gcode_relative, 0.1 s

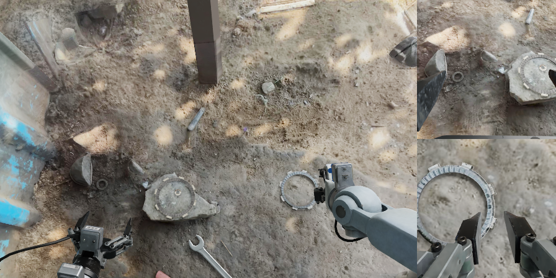R 385 -351 65, 30 -3 -95, 8 -100 5, 25. L 297 211 230, 79 -12 -60, -15 -99 0, 101. Camera 178 -25 1222, 30 0 -96, -1 -100 0

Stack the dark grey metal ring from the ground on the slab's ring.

T1 G91 G1 X0.7 Y-0.4 Z-2.6 A-0.1 B0.6 C-0.4 S25.3
